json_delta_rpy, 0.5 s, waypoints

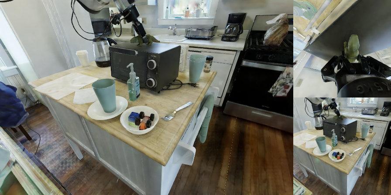R 742 -84 231, 33 -31 -89, 68 73 0, 48. Camera 98 -504 350, 70 46 -54, 53 -85 -4

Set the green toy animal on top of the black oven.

{"arm": {"position": {"x": -5.3, "y": 8.5, "z": 50.0}, "rotation": {"roll": -0.2, "pitch": 0.3, "yaw": -0.4}, "grip": 0.82}}
